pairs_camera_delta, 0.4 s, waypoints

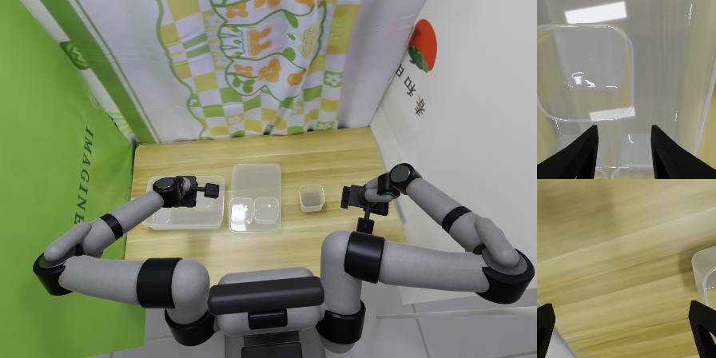R 288 90 1008, 1 41 91, -98 -18 9, 89. L -263 73 1080, 1 40 92, -1 92 -40, 36. Camera 1126, -2 -41 -91

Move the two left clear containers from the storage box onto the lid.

R: position x=+0 y=+0 z=+0 | L: position x=-124 y=-25 z=-6 rotation rx=+0.0 ry=+0.9 rz=+1.4 grip=+1
